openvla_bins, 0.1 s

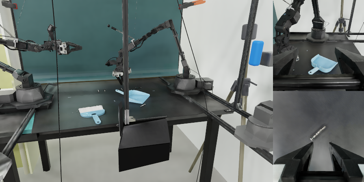R -94 -56 1353, -1 95 32, 55 -26 80, 26. L -307 -235 1067, 97 -7 23, 24 28 -93, 65. Camera 425, 0 -95 -32

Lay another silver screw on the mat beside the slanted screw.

137 127 131 128 115 123 109 128 128 128 128 128 128 255
